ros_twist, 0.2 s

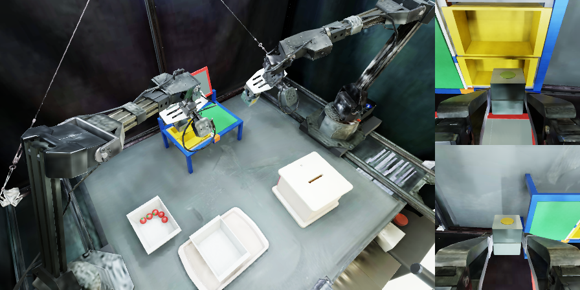R 210 -213 184, 41 4 -91, -8 100 0, 37. L 287 33 149, 41 2 -91, -8 100 -2, 37. Camera -246 265 681, 53 -38 -76, -59 -81 0

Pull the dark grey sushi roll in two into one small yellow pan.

right_twist: {linear: {x: 0.000, y: 0.000, z: 0.000}, angular: {x: 0.00, y: 0.00, z: 0.00}}
right_gripper: {position: 0.000}
left_twist: {linear: {x: -0.011, y: -0.003, z: -0.024}, angular: {x: 0.00, y: 0.01, z: 0.00}}
left_gripper: {position: 0.000}
